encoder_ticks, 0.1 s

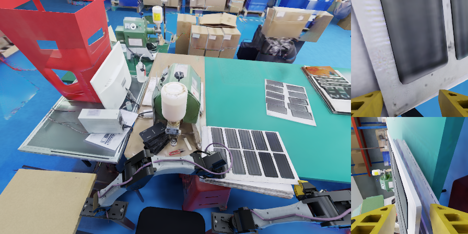R joints -83 134 84 -56 -74 -16, 205 -658 53, 95 20 -26, -25 -5 -97, 33. L joints -69 131 104 -28 -1 -65, 210 -227 73, 22 -54 -81, -13 -84 52, 53. Camera -127 -16 888, 65 4 -76, 10 -99 3
1109,3569,3001,1407,1200,1862,33,1264,3533,3229,1733,2038,1312,53

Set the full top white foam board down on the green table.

1109,3567,2999,1408,1200,1863,32,1266,3551,3216,1709,2041,1314,54
